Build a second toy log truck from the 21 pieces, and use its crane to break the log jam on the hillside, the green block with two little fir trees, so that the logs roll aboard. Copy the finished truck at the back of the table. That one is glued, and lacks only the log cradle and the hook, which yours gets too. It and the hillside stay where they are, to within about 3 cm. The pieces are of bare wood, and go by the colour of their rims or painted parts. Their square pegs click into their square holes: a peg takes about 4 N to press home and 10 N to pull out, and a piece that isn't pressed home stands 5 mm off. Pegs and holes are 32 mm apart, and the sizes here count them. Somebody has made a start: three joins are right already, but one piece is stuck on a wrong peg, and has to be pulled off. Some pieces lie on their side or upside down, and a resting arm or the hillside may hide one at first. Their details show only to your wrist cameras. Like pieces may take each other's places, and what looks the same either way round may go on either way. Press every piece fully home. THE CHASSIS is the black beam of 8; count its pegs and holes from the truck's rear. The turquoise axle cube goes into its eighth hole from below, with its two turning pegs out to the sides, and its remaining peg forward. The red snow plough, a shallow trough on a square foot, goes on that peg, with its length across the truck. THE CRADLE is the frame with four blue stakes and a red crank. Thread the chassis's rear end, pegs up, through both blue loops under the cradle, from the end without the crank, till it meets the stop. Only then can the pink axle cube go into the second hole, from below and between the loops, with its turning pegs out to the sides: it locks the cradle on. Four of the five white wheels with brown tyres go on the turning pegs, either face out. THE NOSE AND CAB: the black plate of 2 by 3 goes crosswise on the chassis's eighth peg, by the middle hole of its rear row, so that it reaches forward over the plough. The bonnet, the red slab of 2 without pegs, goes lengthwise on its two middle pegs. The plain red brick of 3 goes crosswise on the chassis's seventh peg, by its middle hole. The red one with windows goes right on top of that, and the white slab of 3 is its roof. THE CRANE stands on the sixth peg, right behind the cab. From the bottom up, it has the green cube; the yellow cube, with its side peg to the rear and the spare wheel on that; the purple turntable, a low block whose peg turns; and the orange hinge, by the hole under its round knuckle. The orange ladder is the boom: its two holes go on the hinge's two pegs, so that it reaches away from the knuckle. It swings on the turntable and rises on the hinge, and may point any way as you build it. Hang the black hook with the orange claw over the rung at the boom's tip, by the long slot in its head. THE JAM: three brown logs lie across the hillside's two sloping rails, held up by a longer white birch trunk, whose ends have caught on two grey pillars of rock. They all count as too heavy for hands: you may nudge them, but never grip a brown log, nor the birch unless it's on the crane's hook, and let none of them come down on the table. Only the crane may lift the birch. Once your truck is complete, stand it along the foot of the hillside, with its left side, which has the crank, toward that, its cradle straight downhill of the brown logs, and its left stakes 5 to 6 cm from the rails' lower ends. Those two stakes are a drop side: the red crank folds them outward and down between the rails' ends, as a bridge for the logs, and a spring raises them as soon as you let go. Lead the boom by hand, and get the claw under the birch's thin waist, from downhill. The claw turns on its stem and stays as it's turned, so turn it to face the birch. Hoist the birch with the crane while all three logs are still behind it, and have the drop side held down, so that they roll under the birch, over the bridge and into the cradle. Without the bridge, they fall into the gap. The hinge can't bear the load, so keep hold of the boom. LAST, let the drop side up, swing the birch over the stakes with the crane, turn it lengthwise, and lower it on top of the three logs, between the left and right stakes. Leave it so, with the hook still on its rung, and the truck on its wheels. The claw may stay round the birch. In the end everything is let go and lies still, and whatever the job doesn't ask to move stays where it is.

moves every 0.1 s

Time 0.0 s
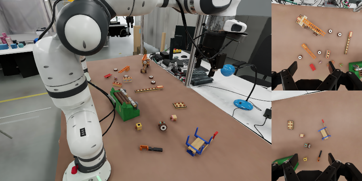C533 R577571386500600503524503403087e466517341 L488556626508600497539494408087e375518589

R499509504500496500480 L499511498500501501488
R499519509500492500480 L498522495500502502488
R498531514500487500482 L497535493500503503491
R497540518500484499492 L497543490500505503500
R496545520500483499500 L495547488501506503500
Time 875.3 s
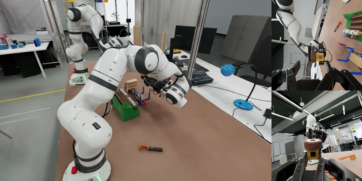C533 R514619479428474564561518577031e500553385 L505608490556521420469595503074e383521572

L508510496499499503500
L508510497500499503500
L508510497500499503500
L508510497500499503500
L508510497500499503500
L507510497500499503500
L507510497500500503500
L507510497500500503500
L507510497500500503500
L507511497501500503500
L511513490
L515516484
L518518478501501502500
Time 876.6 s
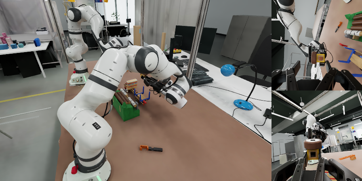C533 R514619479428474564561518577031e500553385 L506608488556520420469595502074e384521572

L520520477
L519519481
L518519484
L517517486
L516517488503500501500
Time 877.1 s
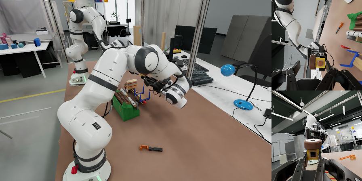C533 R514619479428474564561518577031e500553385 L509610483555519419469595501074e389523569

L514516490503500501500
L514516491503500502500
L513517491503499502500
L512516492503499502500
L511516493504499502500
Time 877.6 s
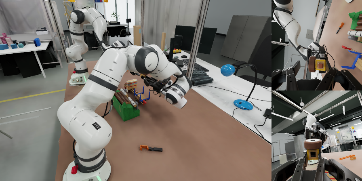C533 R514619479428474564561518577031e500553385 L511611480554518418470595501074e392525568

L511516494504499502500
L510516495504499502500
L509516497504499502500
L509516498504499502500
L509515498504499502500
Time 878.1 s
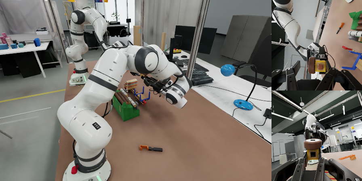C533 R514619479428474564561518577031e500553385 L512611479554518418470595501074e393526568

L508515498504499502500
L508515499504499502500
L508515499504499502500
L508515499504499502500
L508515499504499502500
L508515499504499502500
L507513498503499502500
L505510498
L503505499
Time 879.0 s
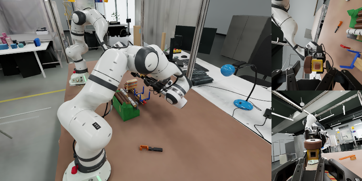C533 R514619479428474564561518577031e500553385 L513614478554521419469595503074e394527567

L502502501
L501500502
L501500502
L500500502
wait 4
L500500501501500500460
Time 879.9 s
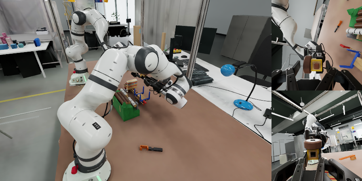C533 R514619479428474564561518577031e500553385 L514615478555522419468595504072e395527566

L500500501500500500460
L500500501500500500460
L500499501500500500460
L499500501500500500460
L499500501500500500460
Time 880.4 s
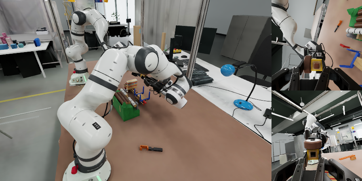C533 R514619479428474564561518577031e500553385 L514615478555522419468595504051e395527566

L499500501500500500460
hold
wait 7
R500500500500500500532 L497498502502503499490
R500500500500500500532 L494497504505506497490
R500500500499500500532 L489495507510511494490
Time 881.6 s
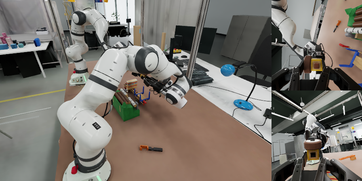C533 R515619479428474564561518577043e500553385 L513615478553523418471595508051e395527566

R500500500499500500525 L484493509513515493490
R502501497499500500516 L481492510514518492490
R505502494499500500507 L478492511514519492490
R510504490 L476495512514520492490
R514505486 L475497512513520492490
